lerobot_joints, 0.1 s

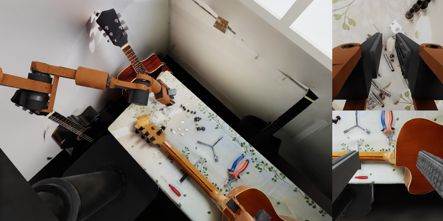R joints 123 -67 -83 -115 29 134 8, 377 -401 311, 24 2 -97, -1 -100 -2, 72. L joints -113 -103 145 -52 -6 58 -20, 539 43 29, 26 -19 -95, -58 -81 0, 17. Camera 318 -137 979, 17 17 -97, 70 -71 0
{"right_j1.pos": 122.5, "right_j2.pos": -67.0, "right_j3.pos": -83.3, "right_j4.pos": -115.4, "right_j5.pos": 29.1, "right_j6.pos": 134.0, "right_j7.pos": 7.5, "right_grip.pos": 99, "left_j1.pos": -112.7, "left_j2.pos": -102.7, "left_j3.pos": 145.5, "left_j4.pos": -51.8, "left_j5.pos": -5.8, "left_j6.pos": 57.6, "left_j7.pos": -19.6, "left_grip.pos": 23}

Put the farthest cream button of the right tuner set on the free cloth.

{"right_j1.pos": 122.5, "right_j2.pos": -67.0, "right_j3.pos": -83.3, "right_j4.pos": -115.4, "right_j5.pos": 29.1, "right_j6.pos": 134.0, "right_j7.pos": 7.5, "right_grip.pos": 99, "left_j1.pos": -112.7, "left_j2.pos": -102.8, "left_j3.pos": 145.5, "left_j4.pos": -51.8, "left_j5.pos": -5.7, "left_j6.pos": 57.5, "left_j7.pos": -19.6, "left_grip.pos": 25}
